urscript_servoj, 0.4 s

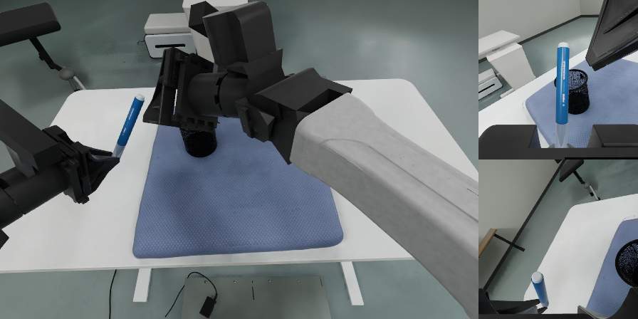R joints 37 112 111 -20 -21 37, 400 153 210, 48 81 -35, 48 -57 -67, 47. L joints 17 66 52 -8 42 30, 364 255 150, 85 -45 -28, -52 -82 -24, 12. Camera 114 15 487, 60 3 -80, 1 -100 -2
servoj([0.6386, 1.9627, 1.9374, -0.3557, -0.3712, 0.6458]) # right
rq_move(92) # right
servoj([0.2899, 1.1604, 0.9061, -0.1361, 0.7364, 0.5211]) # left
rq_move(213) # left

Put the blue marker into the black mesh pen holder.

servoj([0.6338, 1.9381, 1.9514, -0.3328, -0.3889, 0.6687]) # right
rq_move(255) # left
